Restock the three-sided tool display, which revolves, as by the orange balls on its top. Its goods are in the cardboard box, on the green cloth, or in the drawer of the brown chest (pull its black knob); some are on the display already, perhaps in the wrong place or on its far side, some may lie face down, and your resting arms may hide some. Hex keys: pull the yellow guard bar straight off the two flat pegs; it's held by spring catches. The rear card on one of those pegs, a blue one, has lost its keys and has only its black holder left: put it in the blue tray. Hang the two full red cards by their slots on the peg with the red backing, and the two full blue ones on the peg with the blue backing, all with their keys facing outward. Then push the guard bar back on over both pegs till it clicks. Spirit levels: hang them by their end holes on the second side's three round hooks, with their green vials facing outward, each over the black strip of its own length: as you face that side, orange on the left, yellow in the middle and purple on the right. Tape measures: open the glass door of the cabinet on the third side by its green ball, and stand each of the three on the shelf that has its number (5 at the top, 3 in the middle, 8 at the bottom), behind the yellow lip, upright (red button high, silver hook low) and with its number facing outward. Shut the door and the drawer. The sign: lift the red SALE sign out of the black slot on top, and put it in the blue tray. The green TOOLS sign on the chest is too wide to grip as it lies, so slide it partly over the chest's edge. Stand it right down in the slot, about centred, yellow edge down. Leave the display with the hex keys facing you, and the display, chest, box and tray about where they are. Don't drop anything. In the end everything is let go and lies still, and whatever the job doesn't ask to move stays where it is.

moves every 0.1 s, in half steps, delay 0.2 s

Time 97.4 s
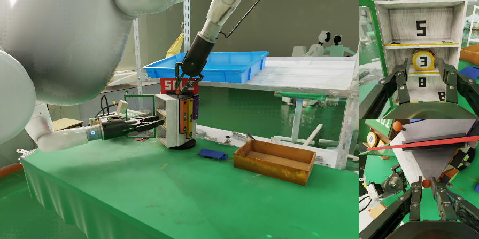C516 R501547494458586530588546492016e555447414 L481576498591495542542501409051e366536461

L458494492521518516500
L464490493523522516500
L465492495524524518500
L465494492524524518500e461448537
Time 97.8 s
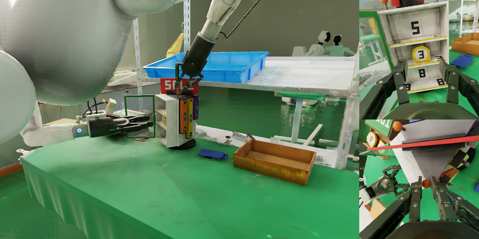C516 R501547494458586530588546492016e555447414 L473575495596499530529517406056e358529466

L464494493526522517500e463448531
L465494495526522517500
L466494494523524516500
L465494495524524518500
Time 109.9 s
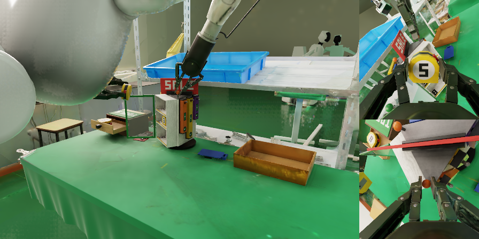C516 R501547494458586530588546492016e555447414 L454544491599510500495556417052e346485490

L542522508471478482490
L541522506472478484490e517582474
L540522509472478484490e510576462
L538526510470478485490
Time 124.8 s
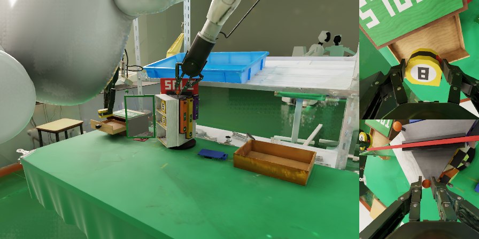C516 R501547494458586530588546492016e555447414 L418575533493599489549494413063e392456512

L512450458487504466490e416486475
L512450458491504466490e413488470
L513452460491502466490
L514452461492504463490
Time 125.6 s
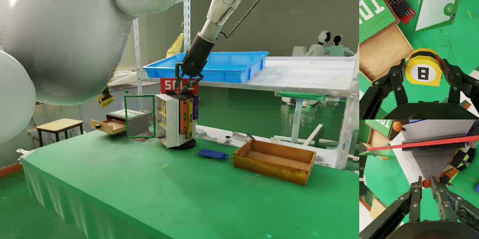C516 R501547494458586530588546492016e555447414 L425555516541588475529461413063e358458500

L513454460499500463490
L515454459499498463490
L516454460498500462490
L521460460498500462490
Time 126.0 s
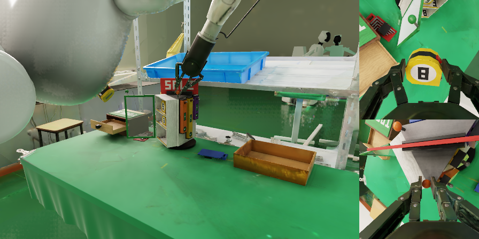C516 R501547494458586530588546492016e555447414 L428545507562574474517454413063e345464490

L524466458498498462490
L535484461499498463490
L542502464499496463490
L544526476503492466490
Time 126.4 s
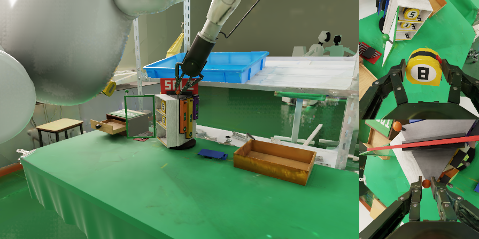C516 R501547494458586530588546492016e555447414 L433539500578556473504453412063e338471483

L545544485504488467490
L543554494506482471490
L542558496506478475490
L526540497501484486490
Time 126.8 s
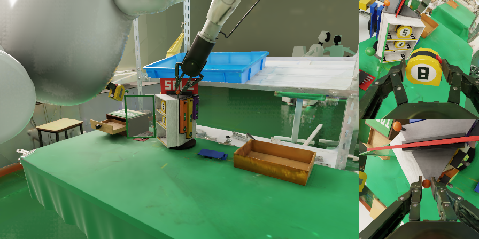C516 R501547494458586530588546492016e555447414 L444546496593533482496461408063e338475482

L526542497503484489490
L537546499513480483490
L528536493505486488490
L529534494504484491490
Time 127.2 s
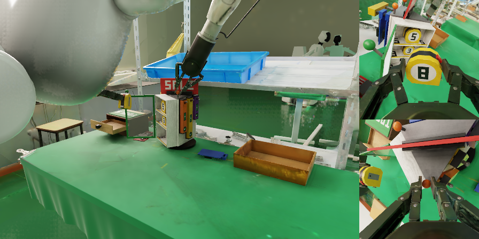C516 R501547494458586530588546492016e555447414 L450556497597523497504469405063e344483488

L538540501515478486490
L530536492507484491490
L531536493506482494490e511566475
L537542504516474495490e514582461
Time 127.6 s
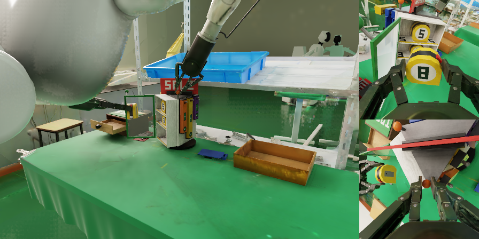C516 R501547494458586530588546492016e555447414 L456565496598518510514475404063e350498489

L529538490507482496490
L529536494506480499490
L538542506515474503490
L534536494505482501490
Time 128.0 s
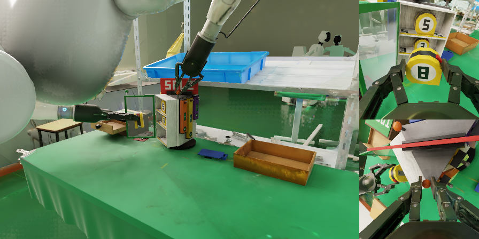C516 R501547494458586530588546492016e555447414 L462574497595515527529487405063e353512483

L529534497505484504490e511548456
L527534503509480507490e512548449
L528534493505482504490
L521522497502488503490
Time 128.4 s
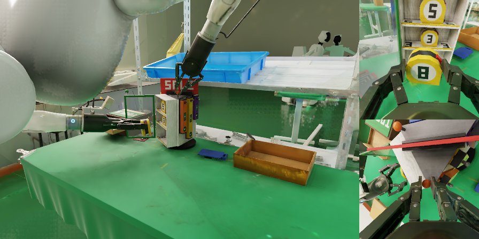C516 R501547494458586530588546492016e555447414 L469583497589517541543495410063e357523475

L518512503502492503490
L519508505504494502490
L518506503503496501490
L515504503501496502490
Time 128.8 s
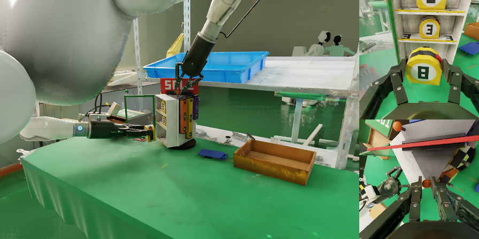C516 R501547494458586530588546492016e555447414 L473587497586519548549498413063e361529469

L512504505501496502490
L513502502501496502490
L514504504
L513502502502496499490
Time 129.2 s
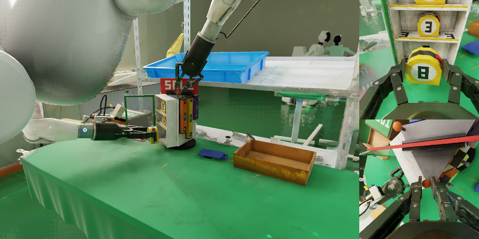C516 R501547494458586530588546492016e555447414 L475589497584520550551500414063e363532467

L506498503e500506488
L504494502
L501494502
L500494500
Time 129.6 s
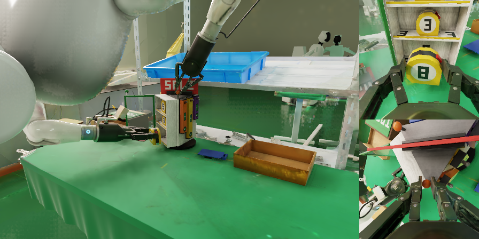C516 R501547494458586530588546492016e555447414 L477590498583520552553500415063e364533466

L500494500
L501494502
L499496503
hold
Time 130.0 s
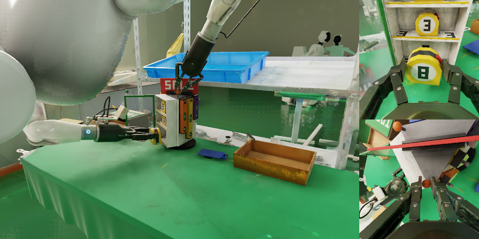C516 R501547494458586530588546492016e555447414 L477590497583520552553500415063e364533466

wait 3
L504498502
L508498502498500501490
L515498505
L518500508497498502490
L521500508
L527500507
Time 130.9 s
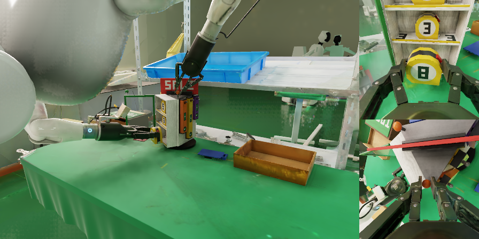C516 R501547494458586530588546492016e555447414 L479590499583521552553501415063e365533466

L527500510
L527498510
L526500508
L525500506
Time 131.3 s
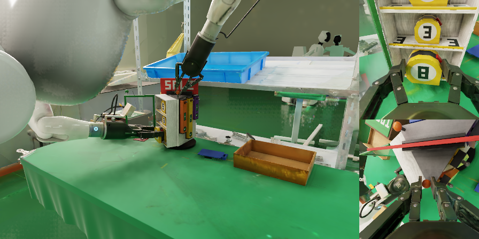C516 R501547494458586530588546492016e555447414 L484589501582522552554500416063e367534468

L518500503
L514500504
L516500504
L517500506
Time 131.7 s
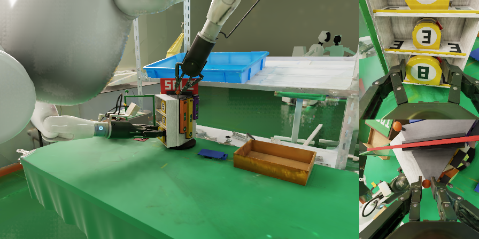C516 R501547494458586530588546492016e555447414 L487590502582522552554500416063e369534468

L513500502
L506506499
L503512498
L503508498
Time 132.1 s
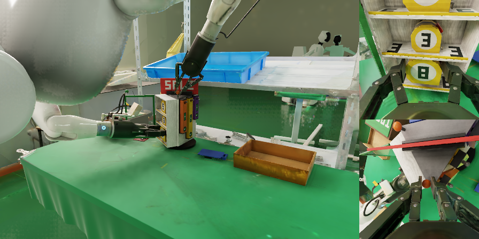C516 R501547494458586530588546492016e555447414 L489590503582522553554500416063e370535469

L504502495
L504500495
L504500495
L504500495
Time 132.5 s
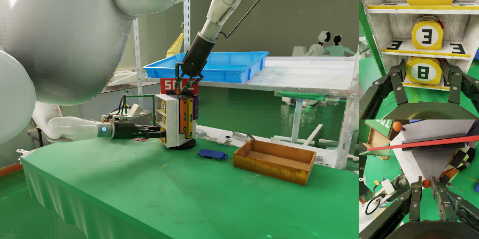C516 R501547494458586530588546492016e555447414 L489591503582522553554500416063e371535469

L502500496
L502502496
hold
L502500499500502500514
L500500500500502500509
L499500503500500500506
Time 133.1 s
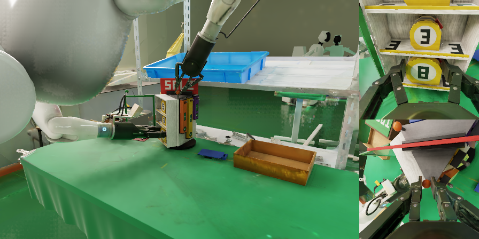C516 R501547494458586530588546492016e555447414 L490591503583522552553500415065e371535469

L497504499
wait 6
L482500492
L465500483
L446502476
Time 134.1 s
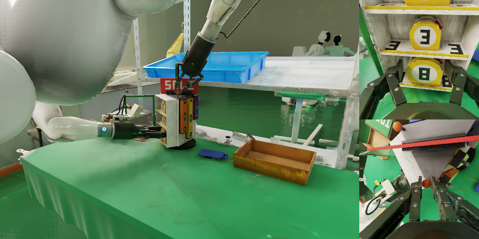C516 R501547494458586530588546492016e555447414 L488591502583521552553499415072e369535468

L438500474
L443486478506510499460
L452470482511518498460
L459454489515528498472
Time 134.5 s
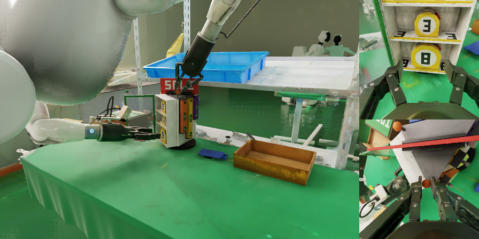C516 R501547494458586530588546492016e555447414 L477590496584520550551499414060e363531468

L467446491517534497491
L468444498518536499500
L470444492516536500500
L468446493516536504500
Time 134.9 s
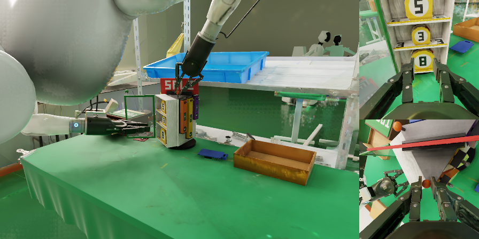C516 R501547494458586530588546492016e555447414 L470580493594515531530507405032e356520477

L468448493515538505500
L469450495515536505500
L470448492516536507500e478424527
L470448492514536508500e480424521
